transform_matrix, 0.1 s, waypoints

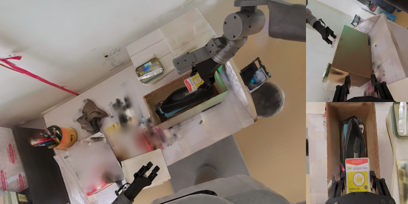R 371 -111 210, -4 51 -86, 100 8 0, 49. L 150 156 109, 49 -87 -7, -43 -17 -89, 44. Camera 156 -52 883, 29 15 -95, -32 -92 -24
right matrix: -0.072 0.996 -0.045 0.371 0.857 0.085 0.509 -0.111 0.511 -0.002 -0.860 0.210; gripper: 0.049
left matrix: -0.760 -0.430 0.487 0.150 -0.460 -0.173 -0.871 0.156 0.459 -0.886 -0.066 0.109; gripper: 0.044

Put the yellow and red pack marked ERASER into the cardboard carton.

right matrix: -0.069 0.997 -0.041 0.371 0.856 0.081 0.510 -0.111 0.512 0.000 -0.859 0.210; gripper: 0.006
left matrix: -0.759 -0.344 0.553 0.119 -0.558 -0.095 -0.825 0.188 0.336 -0.934 -0.120 0.079; gripper: 0.038
